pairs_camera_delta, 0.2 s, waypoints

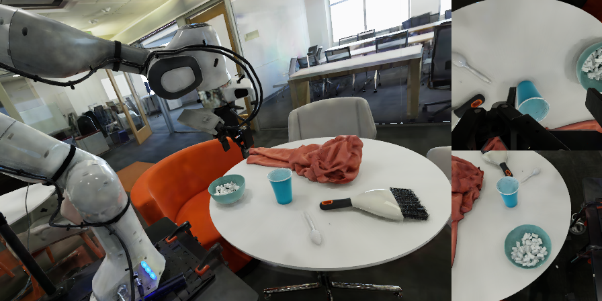R 31 6 681, 28 78 57, -68 -26 68, 75. Camera 570, -27 -90 -35

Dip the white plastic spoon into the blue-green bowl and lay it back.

position x=+47 y=+26 z=+15 rotation rx=-4.9 ry=-7.1 rz=-3.7 grip=-8
